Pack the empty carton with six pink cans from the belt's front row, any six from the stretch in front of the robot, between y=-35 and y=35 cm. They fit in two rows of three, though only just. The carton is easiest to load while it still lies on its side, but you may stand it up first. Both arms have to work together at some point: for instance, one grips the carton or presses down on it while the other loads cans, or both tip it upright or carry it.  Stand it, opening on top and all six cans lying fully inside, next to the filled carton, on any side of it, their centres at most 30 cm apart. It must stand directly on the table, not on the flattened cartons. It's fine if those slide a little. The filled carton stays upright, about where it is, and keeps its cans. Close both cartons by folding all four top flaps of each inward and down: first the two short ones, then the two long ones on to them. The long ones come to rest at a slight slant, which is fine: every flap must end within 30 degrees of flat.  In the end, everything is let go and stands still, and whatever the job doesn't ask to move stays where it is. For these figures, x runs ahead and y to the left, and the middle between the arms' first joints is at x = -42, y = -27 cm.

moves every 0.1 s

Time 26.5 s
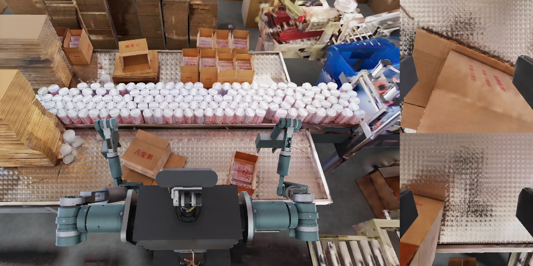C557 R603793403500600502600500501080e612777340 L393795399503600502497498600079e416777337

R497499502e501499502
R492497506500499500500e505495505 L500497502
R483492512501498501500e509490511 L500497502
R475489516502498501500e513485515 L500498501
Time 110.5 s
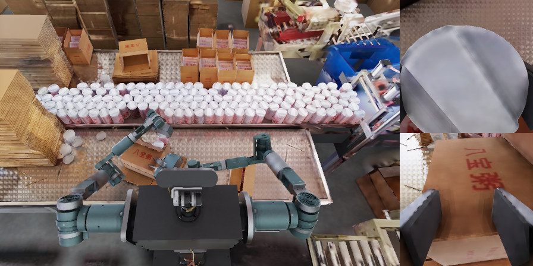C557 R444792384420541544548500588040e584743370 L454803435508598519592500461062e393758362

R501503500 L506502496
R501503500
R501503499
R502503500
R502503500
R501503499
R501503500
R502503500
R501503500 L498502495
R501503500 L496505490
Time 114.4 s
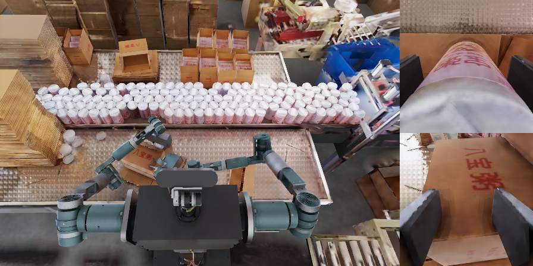C557 R444792384420541544548500588040e584743370 L450810419499600501592501461069e394761359

R502503500 L504505509491500504500
R501503500 L504505509490500504500
R501503499 L504506509491500504500
R502503500 L505505508491500504500
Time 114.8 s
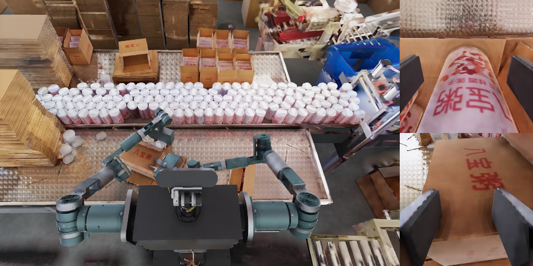C557 R444792384420541544548500588040e584743370 L452813422493599486592501461069e403753366

R501503500 L502503504495500502464
R501503500 L500500502499500501464
R502503500 L500499501500500500485
R502503499
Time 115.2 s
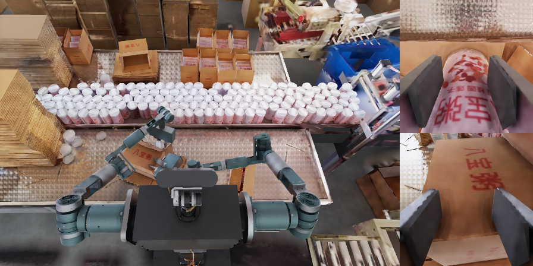C557 R444792384420541544548500588040e584743370 L452813423492598483592501461035e406750368

R501503500
R501503500
R502503500
R501503500 L498500494
R501503500 L497500488
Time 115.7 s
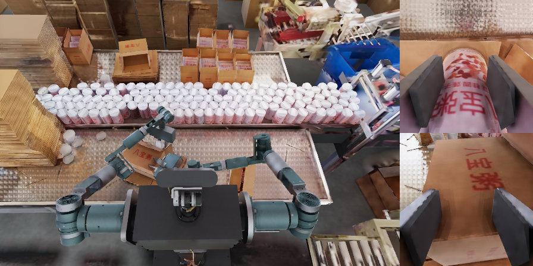C557 R444792384420541544548500588040e584743370 L453812422493598484592500461034e405750367

R502503499 L496501486e486507497
R501503499 L497502486e486506497
R501503500 L496501487
R502503500 L496501486
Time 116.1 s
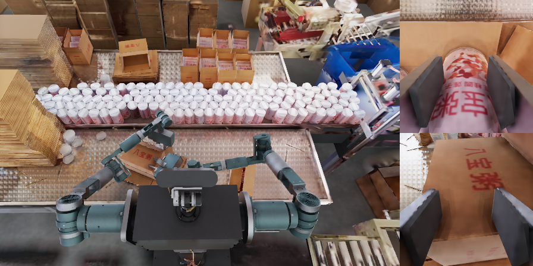C557 R444792384420541544548500588040e584743370 L451812416493598484592500461034e400754365

R501503500 L496501486
R501503500 L498500490
R502503500 L498501490
R501503499 L498501489
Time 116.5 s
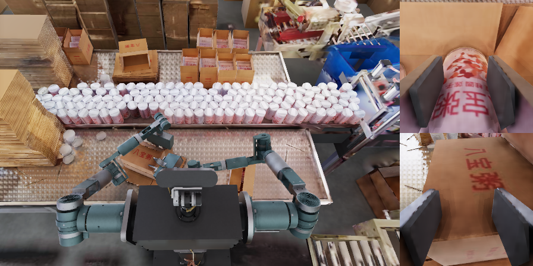C557 R444792384420541544548500588040e584743370 L450812412493598484592500461034e398757363

R501503500 L498501493
R502503500 L499501498
R502503500 L499488506
R501503500 L497475514
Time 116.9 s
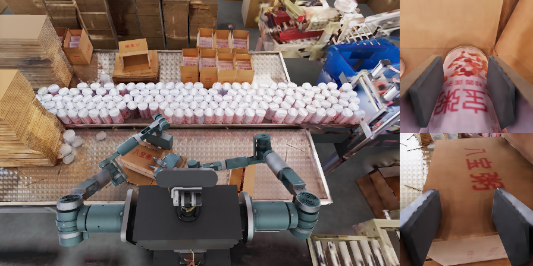C557 R444792384420541544548500588040e584743370 L449810411492598483592500461034e397756363

R501503500 L497466519503500499538
R502503500 L498463520505500498538
R502503499 L494464520509498497517
R501503500 L491466520512497495500
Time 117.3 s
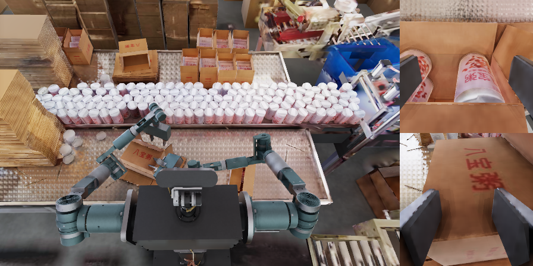C557 R444792384420541544548500588040e584743370 L448794420496600493593501462073e395751367

R501503500 L484474517510495496500
R502503500 L477479516508492498500
R501503500 L486489509504495499500
R501503500 L496497502
